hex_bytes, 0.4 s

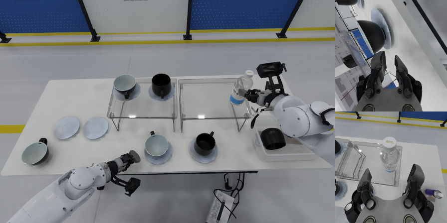R 313 496 447, -15 47 87, 99 0 17, 98. L -155 736 267, 60 57 55, -50 81 -29, 22. Camera 780, -2 82 57, 100 2 0

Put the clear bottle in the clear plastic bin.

80A7FC9E38008008002E6800800800800800800D1D
